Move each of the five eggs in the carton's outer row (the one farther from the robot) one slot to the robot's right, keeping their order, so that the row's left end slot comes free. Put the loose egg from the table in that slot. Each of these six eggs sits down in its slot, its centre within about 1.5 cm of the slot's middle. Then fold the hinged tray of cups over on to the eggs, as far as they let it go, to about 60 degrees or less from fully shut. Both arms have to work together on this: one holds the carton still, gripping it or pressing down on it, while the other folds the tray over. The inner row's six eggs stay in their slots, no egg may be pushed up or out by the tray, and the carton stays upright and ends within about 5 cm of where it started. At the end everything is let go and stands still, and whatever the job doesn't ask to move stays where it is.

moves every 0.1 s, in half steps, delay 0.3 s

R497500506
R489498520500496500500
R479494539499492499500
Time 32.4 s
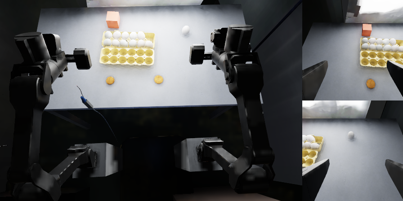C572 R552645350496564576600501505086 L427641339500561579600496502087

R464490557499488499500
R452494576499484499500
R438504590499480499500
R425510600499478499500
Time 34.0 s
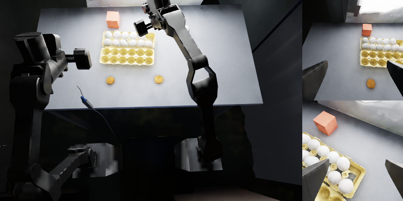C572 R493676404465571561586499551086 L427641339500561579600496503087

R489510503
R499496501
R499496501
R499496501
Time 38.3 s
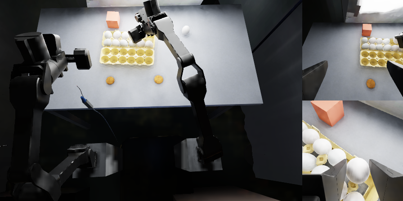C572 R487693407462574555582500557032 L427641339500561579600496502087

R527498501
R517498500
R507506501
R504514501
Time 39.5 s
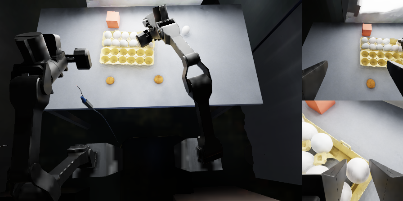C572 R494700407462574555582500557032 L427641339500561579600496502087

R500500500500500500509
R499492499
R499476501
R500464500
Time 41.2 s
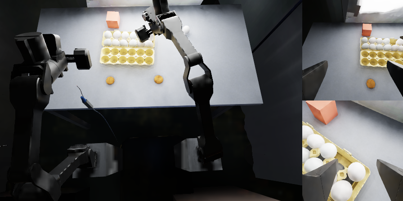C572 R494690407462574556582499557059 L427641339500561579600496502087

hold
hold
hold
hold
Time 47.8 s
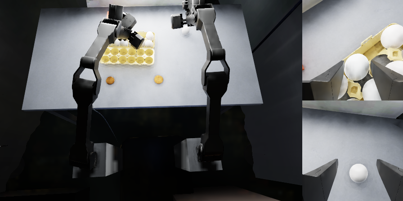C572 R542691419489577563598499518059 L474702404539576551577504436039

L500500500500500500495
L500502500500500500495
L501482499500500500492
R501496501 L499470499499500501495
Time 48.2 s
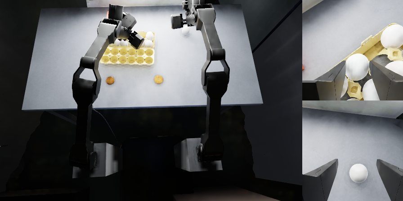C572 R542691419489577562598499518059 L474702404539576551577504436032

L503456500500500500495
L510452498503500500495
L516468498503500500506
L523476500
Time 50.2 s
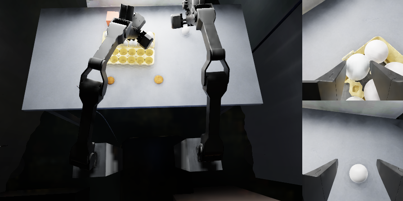C572 R542691419489577563598499518059 L485701403539576552576504436031

L500484500
L500470500503500500500
L499454499504500499500
L500444497507500498500
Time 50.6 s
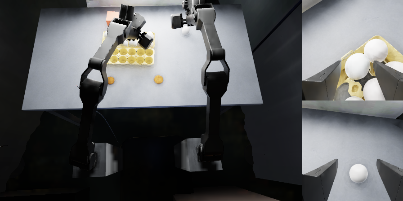C572 R542691419489577563598499518059 L485701403539576551576504436047

L500462500
L499484501
hold
hold
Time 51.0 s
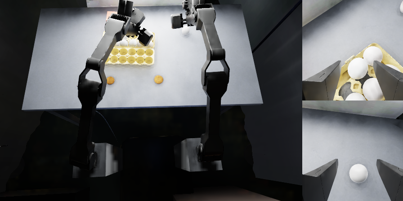C572 R542691419489577563598499518059 L485693403540574554576505436047

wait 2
L489504500
L480502500497500500500
L473504502
L475498503
L473502502499500501500
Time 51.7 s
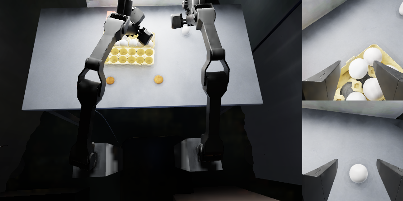C572 R542691419489577563598499518059 L484692403540574554577505436047

L475502500
L475500500499500501500
L475500500
L475500500499500501500
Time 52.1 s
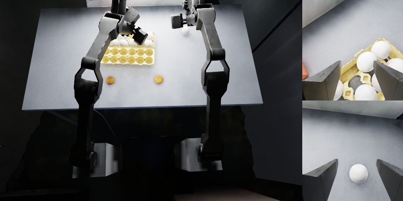C572 R542691419489577563598499518059 L478693404539575553577505436047

L475500503
L473502502497500503500
L473502502
L475500500
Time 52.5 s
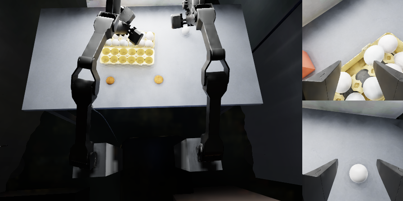C572 R542691419489577563598499518059 L473693404539576552577504436047

L475504500497500500500
L475502500
L475498503
L487514502499500501500
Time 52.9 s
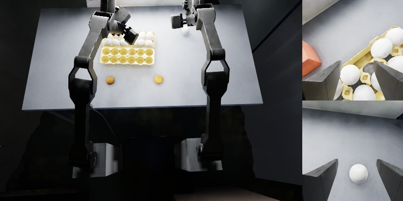C572 R542691419489577563598499518059 L467694404538578551577504436047

L496524501
L503528500
L500528500
L499530501
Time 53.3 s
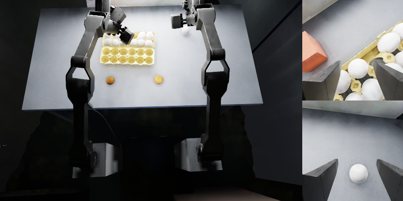C572 R542691419489577563598499518059 L463694404538578550577504437047

L501520501
L500512500
L500508500
L500508500499500501495
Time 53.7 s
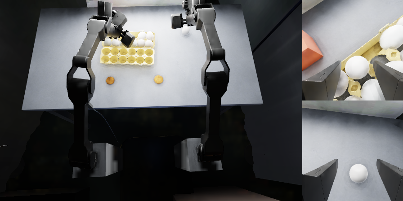C572 R542691419489577562598499518059 L464700404537578550577504436047

L500504500497500500495
L500502500499500499492
L500504500500500500492
L500502500500500500492
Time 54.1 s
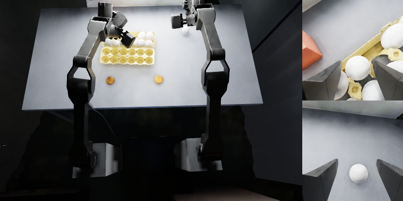C572 R542691419489577562598499518059 L464701404537578550577504436042

L501504499499500501492
L501502499499500501495
L500500500500500500495
L499486499500500500506
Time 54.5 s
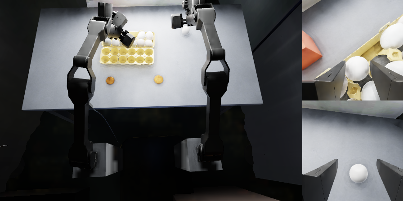C572 R542691419489577562598499518059 L464702404537578550577504436034

L499470499
L504456499
L508448500
L518460501506500497500
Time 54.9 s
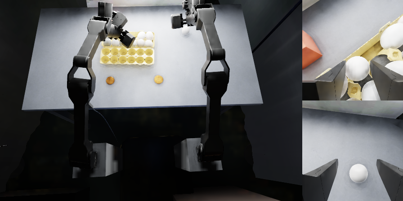C572 R542691419489577562598499518059 L463701404537579549577503436033

L525474500507500498500
L527484501
L528492500
L530494501
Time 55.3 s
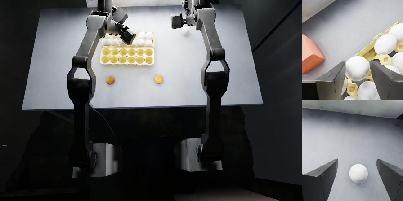C572 R542691419489577562598499518059 L465694404537578550577504436033

L527498501
L521510501
L513518501500500500500
L506518503
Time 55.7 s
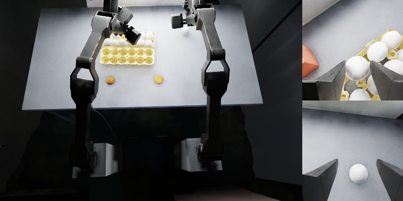C572 R542691419489577562598499518059 L471693404538577551577505436033

L501520501497500500500
L501520501
L501516501499500501500
L501512501
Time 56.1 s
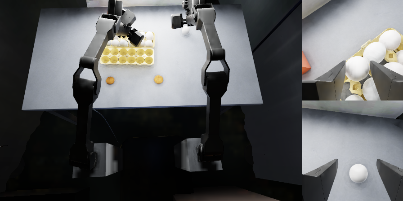C572 R542691419489577562598499518059 L474697404538578550577504436033

L499510504
L501506501500500500515
L499500501500500500515
L500500500500500500510
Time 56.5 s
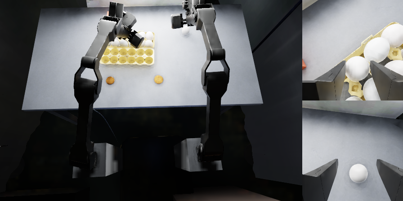C572 R542691419489577562598499518059 L474701404537579549577504436033

L501492501
L500480500
L499466501503500500500
L499446501507500498500
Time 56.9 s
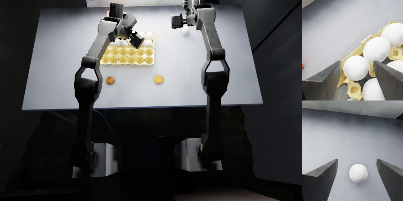C572 R542691419489577562598499518059 L474702404537579549577503436047

L497438500510500498500
L499456501508500500500
L499480501
hold
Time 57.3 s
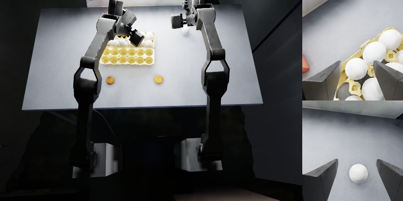C572 R542691419489577562598499518059 L474696404538578550577504436047

L503496500
L501492501
L499492501
L501496501
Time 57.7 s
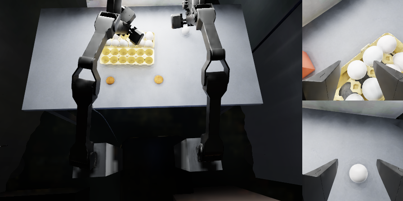C572 R542691419489577562598499518059 L474693404538577552577505436047

hold
hold
hold
hold
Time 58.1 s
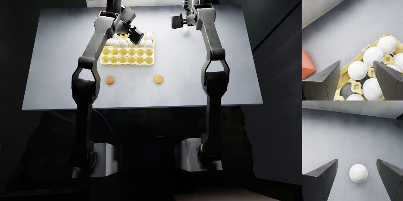C572 R542691419489577562598499518059 L474692404538576552577506436047

L489502500
L480502500
L472504500
L473498502499500499500
L475500500
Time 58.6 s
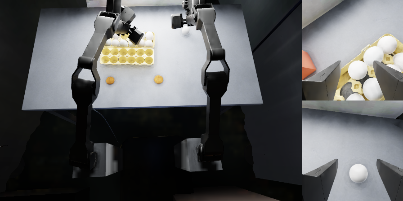C572 R542691419489577562598499518059 L474692404538576552577506436047

L475500500
L475502500499500501500
L473500502
L475498500
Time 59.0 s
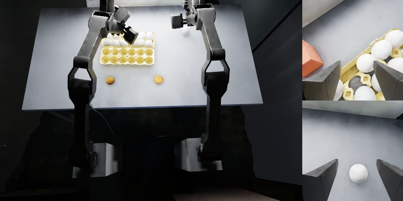C572 R542691419489577562598499518059 L467693404538577552577504437047

L472500500
L475502500499500501500
L473500502
L473500502
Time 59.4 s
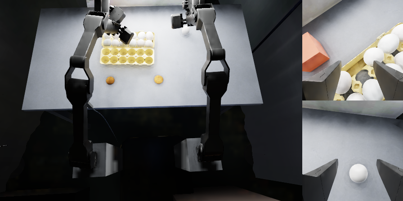C572 R542691419489577562598499518059 L462693404538577551577504437047

L473502502497500500500
L473502502
L472502500
L486514500
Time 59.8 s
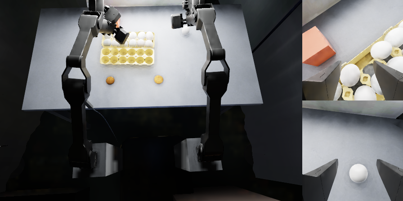C572 R542691419489577562598499518059 L457693404537578551577504437047

L497526500
L501528501497500500500
L501528501
L499528501
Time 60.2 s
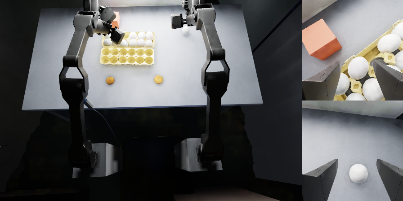C572 R542691419489577562598499518059 L452695405537578550578504437047

L501520499
L500516500
L503510500
L500506500500502500495
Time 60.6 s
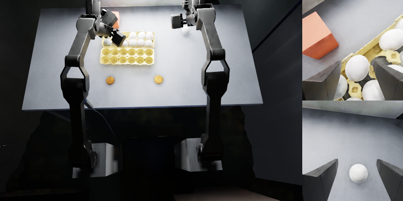C572 R542691419489577562598499518059 L453700405537579549577503437047

L500504500500502500495
L501498501501500501492
L500500500500500500492
L499500499500500500492
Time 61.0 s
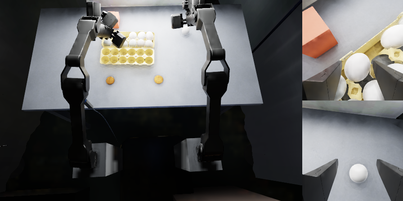C572 R542691419489577562598499518059 L453702405537579549577503436042

L500500500500500500492
L501500499500500500495
L500498500500500500495
L501484499500500500506
